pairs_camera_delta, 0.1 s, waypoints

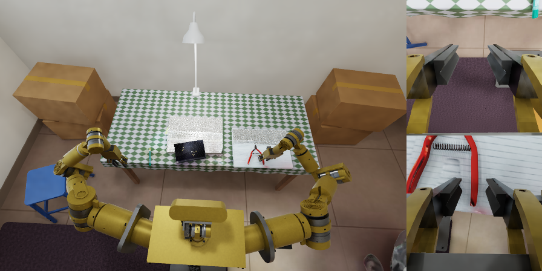R 398 157 1401, -3 31 95, 100 -8 6, 35. L -495 179 1283, -1 51 86, 100 5 -1, 40. Camera 1330, 1 -50 -86

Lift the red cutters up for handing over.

R: position x=+1 y=+3 z=+3 rotation rx=-1.0 ry=+0.4 rz=+0.4 grip=-1 | L: position x=+0 y=+0 z=+0 grip=+1
